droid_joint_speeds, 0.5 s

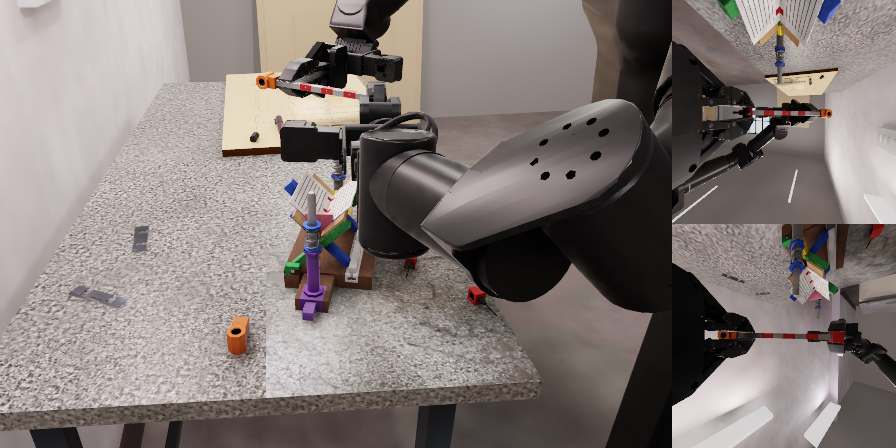R joints -95 -54 133 -74 30 -38 -57, 494 -160 255, 35 94 0, 0 0 100, 10. L joints -36 52 -67 -115 134 21 -10, 336 -87 254, 16 -99 0, 0 0 100, 20. Camera 242 755 499, 16 -86 -48, -98 -18 0

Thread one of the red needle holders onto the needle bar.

[0.00, 0.00, 0.00, 0.00, 0.00, 0.00, 0.00, 1.00, -0.17, -0.23, 0.00, 0.33, 0.07, 0.13, 0.03, 1.00]
